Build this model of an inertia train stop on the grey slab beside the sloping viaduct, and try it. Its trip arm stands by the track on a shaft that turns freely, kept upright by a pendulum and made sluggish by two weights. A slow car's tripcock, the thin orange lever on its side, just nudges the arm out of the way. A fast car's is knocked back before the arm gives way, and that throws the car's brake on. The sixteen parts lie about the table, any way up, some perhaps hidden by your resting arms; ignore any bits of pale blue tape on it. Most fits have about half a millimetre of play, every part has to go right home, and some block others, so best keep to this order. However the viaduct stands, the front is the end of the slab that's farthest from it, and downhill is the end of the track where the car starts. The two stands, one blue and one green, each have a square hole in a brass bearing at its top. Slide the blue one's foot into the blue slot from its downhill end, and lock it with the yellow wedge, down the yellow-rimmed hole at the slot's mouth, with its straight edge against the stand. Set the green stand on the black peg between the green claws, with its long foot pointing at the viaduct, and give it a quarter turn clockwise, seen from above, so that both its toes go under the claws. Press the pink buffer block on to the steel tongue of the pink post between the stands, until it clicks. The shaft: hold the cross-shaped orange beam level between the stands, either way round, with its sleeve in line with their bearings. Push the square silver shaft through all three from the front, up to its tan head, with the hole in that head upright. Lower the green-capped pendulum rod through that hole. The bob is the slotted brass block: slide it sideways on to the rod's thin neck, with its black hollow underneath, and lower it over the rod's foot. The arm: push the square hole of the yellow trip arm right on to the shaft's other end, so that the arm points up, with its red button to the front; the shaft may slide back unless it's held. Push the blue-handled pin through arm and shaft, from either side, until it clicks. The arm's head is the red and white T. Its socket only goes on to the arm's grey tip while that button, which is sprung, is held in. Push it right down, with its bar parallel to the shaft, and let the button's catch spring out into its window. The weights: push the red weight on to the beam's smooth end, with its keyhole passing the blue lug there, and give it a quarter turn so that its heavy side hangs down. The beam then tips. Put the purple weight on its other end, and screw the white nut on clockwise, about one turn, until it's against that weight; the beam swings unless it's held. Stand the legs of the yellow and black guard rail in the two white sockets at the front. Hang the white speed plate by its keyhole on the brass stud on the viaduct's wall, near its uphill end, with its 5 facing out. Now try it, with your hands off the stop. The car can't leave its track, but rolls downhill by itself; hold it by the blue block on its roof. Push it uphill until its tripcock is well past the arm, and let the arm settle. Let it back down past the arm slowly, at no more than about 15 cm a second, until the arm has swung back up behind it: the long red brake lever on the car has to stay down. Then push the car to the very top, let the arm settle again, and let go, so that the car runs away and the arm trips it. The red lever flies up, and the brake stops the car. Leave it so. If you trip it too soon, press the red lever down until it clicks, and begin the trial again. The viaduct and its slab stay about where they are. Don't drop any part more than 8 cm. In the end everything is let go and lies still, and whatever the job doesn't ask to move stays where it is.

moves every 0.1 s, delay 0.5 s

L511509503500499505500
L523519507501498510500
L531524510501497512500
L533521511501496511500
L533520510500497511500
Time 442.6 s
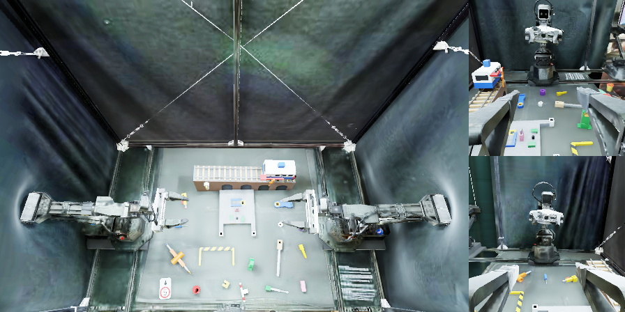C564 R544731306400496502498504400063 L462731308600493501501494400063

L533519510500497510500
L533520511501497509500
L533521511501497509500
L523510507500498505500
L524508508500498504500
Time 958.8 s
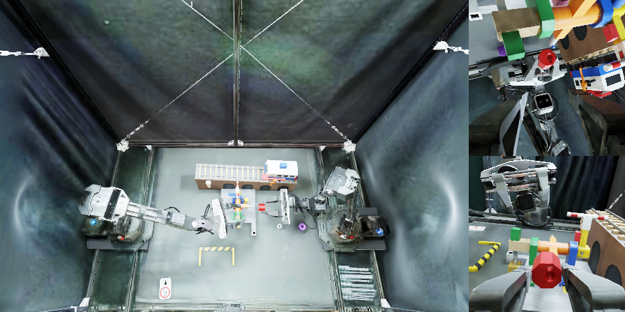C564 R531783323400502498502510400030 L511770314578553532476477594043

R502502499 L499506506
R503501498 L499506506
R503500497 L500506506
R502500497 L499506506
R502501497 L500505505
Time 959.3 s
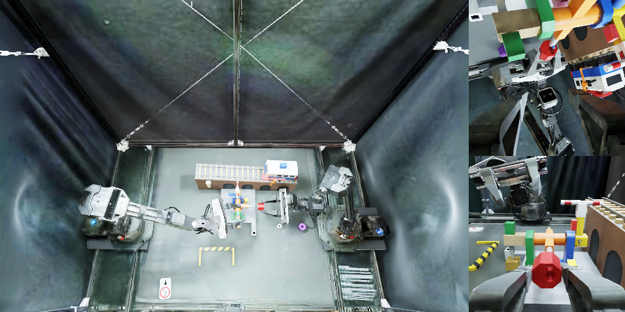C564 R530786325400503500500502400030 L511770314578553532477477594043

R502500497 L500504503
R502500497 L500504503
R503500497 L500504503
R502500497 L500504503
R502500497 L500504503
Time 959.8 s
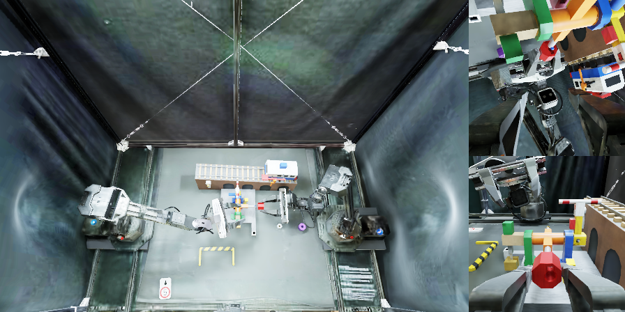C564 R530787325400503500500501400030 L511771314578554533476477594043

R502500498 L500502503
R502500498 L500502502
R502500498
R502500498
R502500498
R503501498
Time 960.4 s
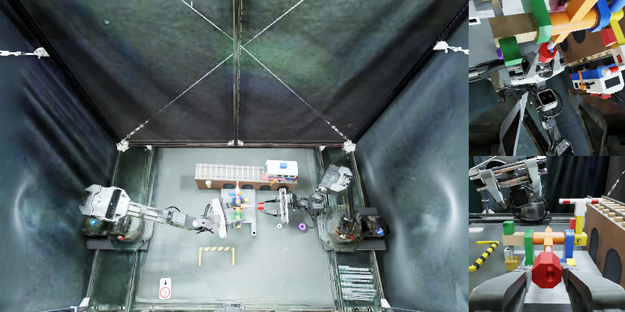C564 R530787325400504500500501400030 L510771315577554533476476594043

R499500498499500501490
R496500496
R497500496
R498500496
R500499497
R500499498
R500499497
R500499498
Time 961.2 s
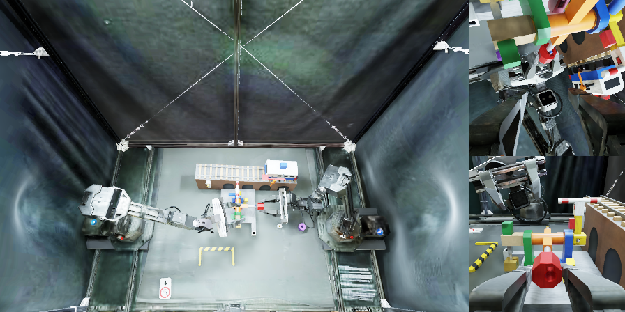C564 R530787325400503500500500400030 L510772315577554533476476594043

R500499498
R500499498
R500500497
R500499498
R500499497
R500499498
R500500498
R500499497
R498499497
R497499497500499502490
R496499497
R496499497
R497500497
R498500497
R499500498
R500501498
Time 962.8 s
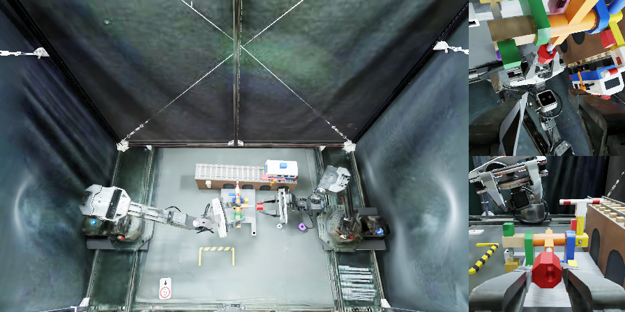C564 R529787325400502500500500400030 L510772315577554533476476594043

R500500498
R500500498
R500500498
R500500498
R500500498
R500500498
R500500498
R500500498
R500500498
R500500498
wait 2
R498500499
R496500500
R494500500
R493499501
R495499501
R498498501
R499498501
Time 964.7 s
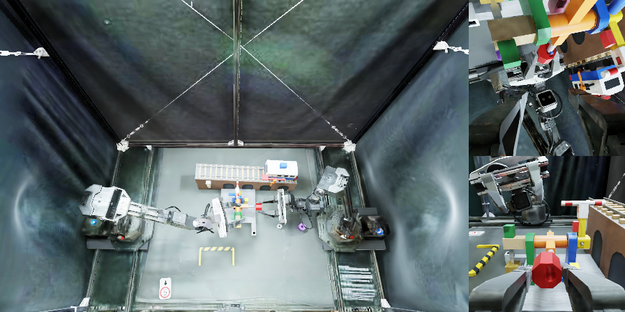C564 R528786324400501499501499400030 L510772315577554533476476594043

hold
R499498500
R500498501
R499498501
R500498501
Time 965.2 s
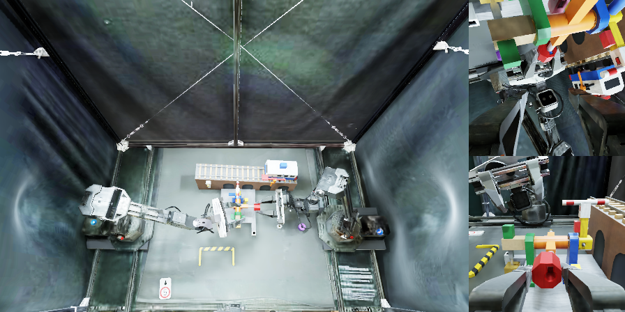C564 R526787324400502499501499400030 L510772315577554533476476594043

R499498501
R499498501
R499498501
R499498501
R499498501
R500498500
R500498500
R496498501
R492499501500500502490
R489499502
R489500501
R492501501
R493501500500500501490
R492501501
R493500501
R493500500
R492499500
R494499500
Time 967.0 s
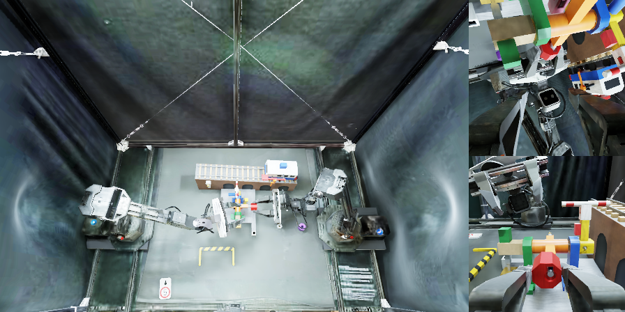C564 R522787325400500499501499400030 L510772315577554533476476594043

R496499500
R498499500
R498499500
R498499500
R498499500
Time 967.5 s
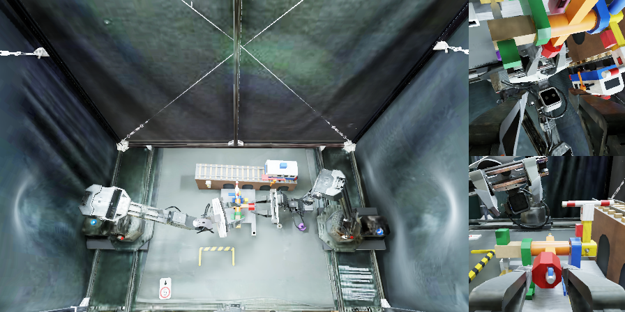C564 R520787325400500499501499400030 L510772315577554533476476594043

R498499500
R498499500
R498499500
R498498500
R498498500
R498498500
R498498500
R498498501
R498498500
R498498500
R498498500
R498498500
R497497500500500502490
R495497499
R495497499
R495498499
R496497500
R497498499
R497497499
R497497499
R497498499
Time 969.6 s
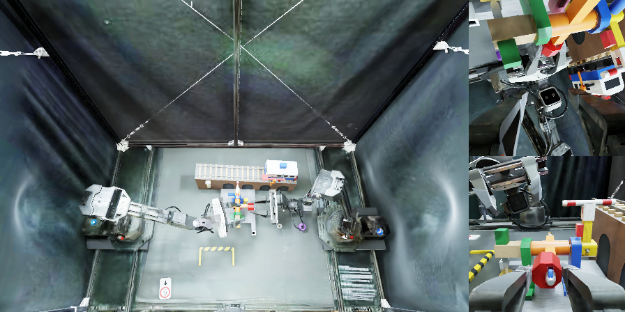C564 R519787324400500500500499400030 L510772315577554533476476594043

R497497499
R497497499
R497497499
R497497499
R497497499
R497497499
R497497499
R496497500
R497497499
R497497499
R497498499
R497497499
R497497500508499501490
R498498500517499500490
R498498501522499498490
R498498501523499498490
R498497501523498498490
R499497501523498498490
R499496501523498498490
R499496501523498498490
R499496501523498499490
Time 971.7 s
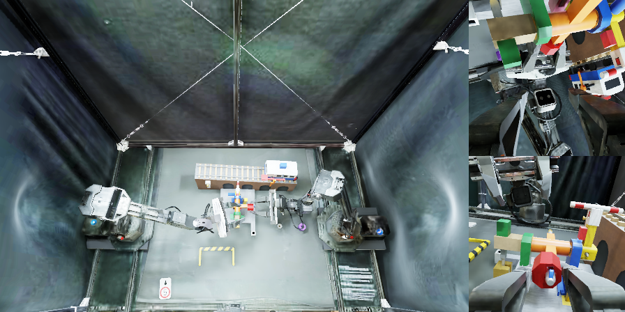C564 R519788325400502499501518402030 L510772315577554533476476594043

R500497501523498499490
R500497501523498499490
R500497501523498499490
R500497501523498499490
R500497501523498499490
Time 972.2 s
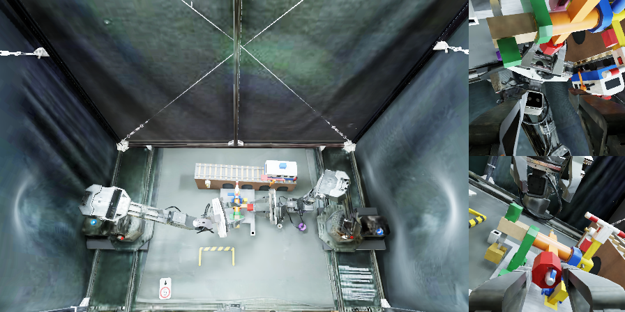C564 R519788325400505498505551414030 L510772315577554533476476594043

R500497501523498499490
R500498500523498500490
R501498500523498500490
R501498500522498500490
R501498500522498499490
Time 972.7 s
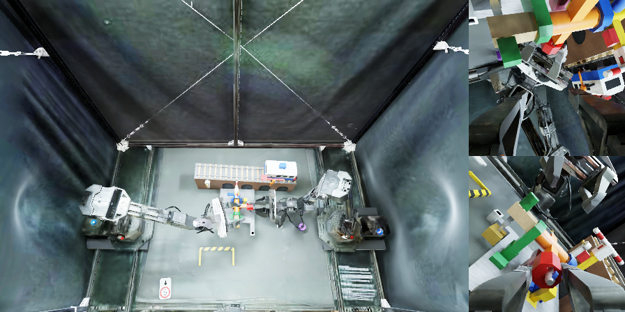C564 R518788325400508498508579439030 L510772315577554533476476594043

R501498500522498499490
R501498500522498499490
R501498500522498499490
R500498499514498500490
R500498499506499500490
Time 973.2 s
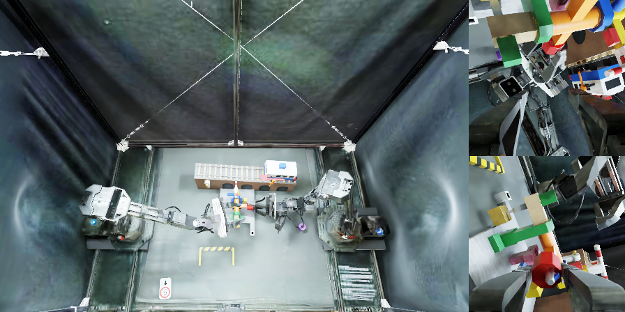C564 R518787325400509498509594468030 L510772315577554533476476594043

R501498499
hold
hold
hold
hold
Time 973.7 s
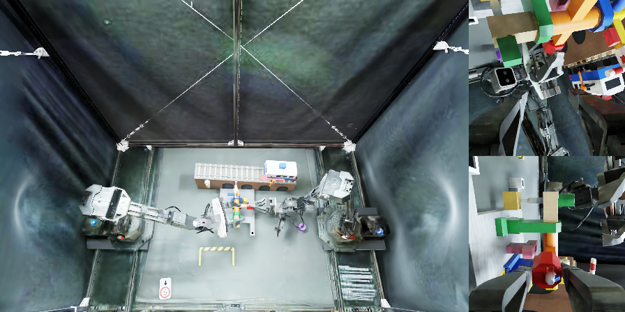C564 R518787325401510498510599500030 L510772315577554533476476594043

hold
hold
hold
hold
hold
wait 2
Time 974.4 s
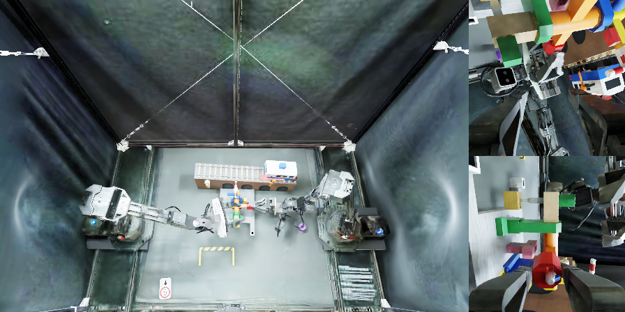C564 R518787325401511498511599501030 L510772315577554533476476594043

hold
hold
hold
R500500500500500500516
R499500500500500500516
R500500500500500500511
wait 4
R514499500
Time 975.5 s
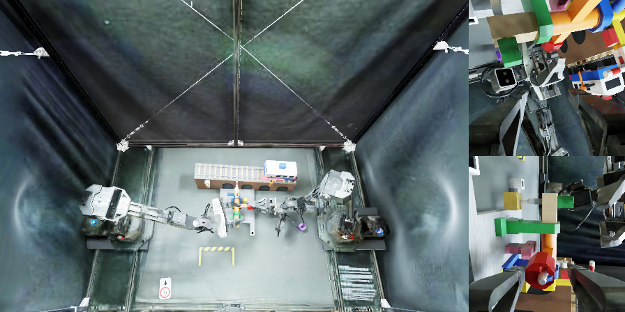C564 R518787325401510497510599502044 L510772315577554533476476594043

R528497500
R534501503501501495500
R534506503503502489500
R527512501505503483500
R522517500506503479500
R519518501505504477500
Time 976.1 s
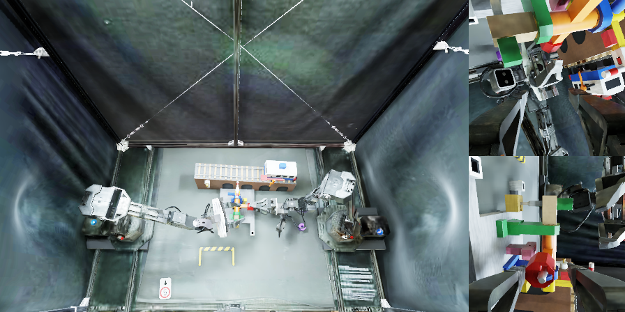C564 R521787324401510497510599502045 L510772315577554533476476594043

R519518500505504476500
R521517500504506476500
R523515500502507476500
R526512497500508476500
R528510497499508476500
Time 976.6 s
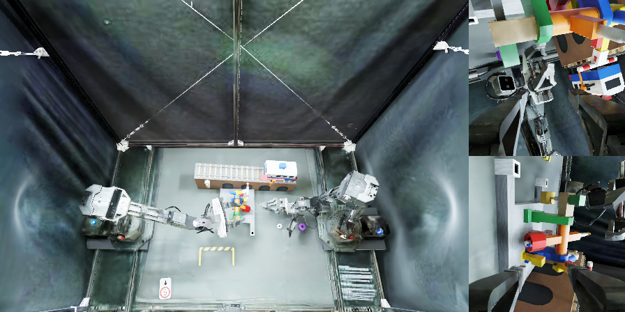C564 R533788325404529501529595509045 L510772315577554533476476594043

R530507493497508477505
R530503492496509478505
R530500488495508478500
R531499485494508478500
R532499482492507477500
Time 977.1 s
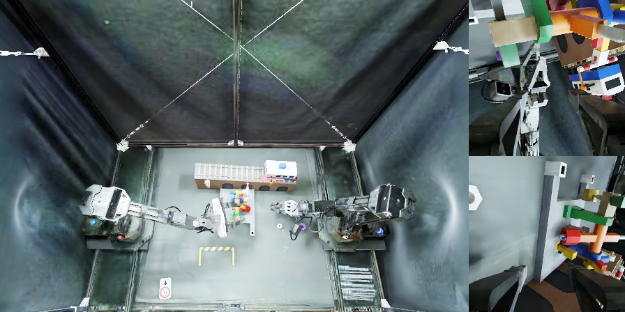C564 R542793325421560512561579511045 L510772315577554533476476594043

R531499481491506477500
R530499480491506477500
R528498480491505478500
R517498486494503485500
R514498488495503486500
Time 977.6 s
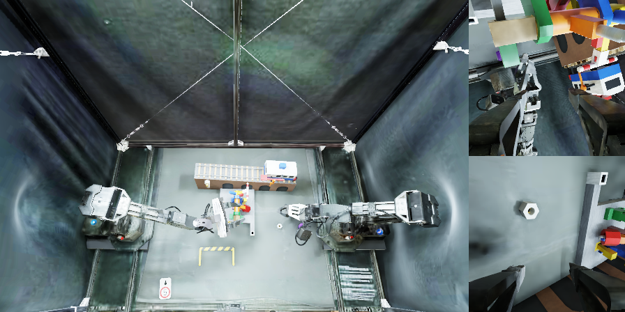C564 R557794320446583515584555499049 L510772315577554533476476594043

R513498488495502486500
R514499488495502485500
R508500492496502490500
R506501493497501491500
R505502493497501491500
